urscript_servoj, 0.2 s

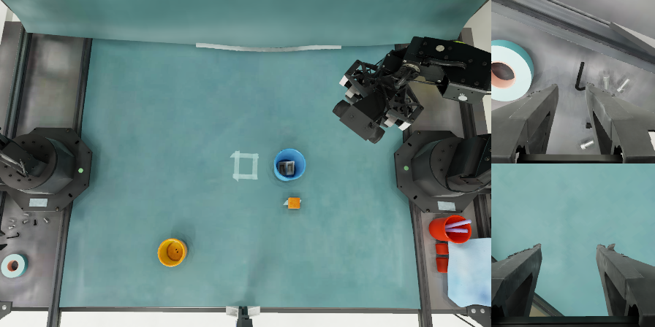R joints -27 -19 39 0 71 -77, 107 -256 155, -2 -1 -100, 65 76 -2, 40. L joints -117 -16 62 0 43 41, -167 551 44, -2 1 -100, 93 37 -1, 20. Camera -146 3 788, 21 -1 -98, 1 -100 1
servoj([-0.4697, -0.3352, 0.6846, 0.0081, 1.2370, -1.3385]) # right
rq_move(101) # right
servoj([-2.0417, -0.2827, 1.0772, 0.0028, 0.7554, 0.7118]) # left
rq_move(179) # left

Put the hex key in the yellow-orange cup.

rq_move(100) # right
servoj([-2.0655, -0.2578, 1.1177, 0.0058, 0.7207, 0.6957]) # left
rq_move(182) # left
